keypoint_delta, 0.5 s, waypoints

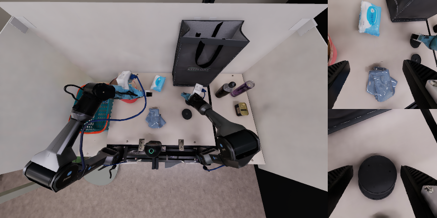R 216 660 282, 21 88 43, 90 -1 -43, 85. L -125 487 236, 44 82 36, 89 -37 -26, 93. Camera 690, 0 96 28, 100 0 0

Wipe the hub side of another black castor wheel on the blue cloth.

R500504499527501485473500511 L516543475498513474486519453
